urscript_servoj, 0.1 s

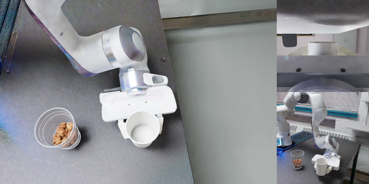R joints -7 48 -1 -109 -94 109 21, 561 -248 68, 6 -97 -24, 100 6 1, 68. Camera 540 -390 580, 4 45 -89, 100 -8 0
servoj([-0.1179, 0.8312, -0.0152, -1.8974, -1.6391, 1.8994, 0.3695])
rq_move(37)

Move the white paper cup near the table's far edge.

servoj([-0.1475, 0.9385, -0.0222, -1.7570, -1.6046, 1.8974, 0.3270])
rq_move(45)
